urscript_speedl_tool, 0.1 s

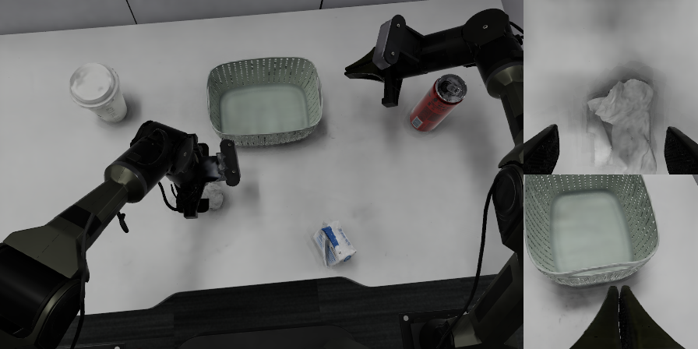R 159 704 378, -75 65 12, 9 -7 99, 0. L -112 803 198, 9 100 -2, 4 -2 -100, 72. Camera 859, 0 96 26, 100 0 0

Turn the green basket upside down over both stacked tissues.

speedl(in_tool([-0.036, -0.006, 0.046, 0.00, 0.00, 0.00]), a=5) # right
rq_move(255) # right
speedl(in_tool([-0.027, -0.066, -0.049, 0.34, 0.58, -0.04]), a=5) # left
rq_move(94) # left
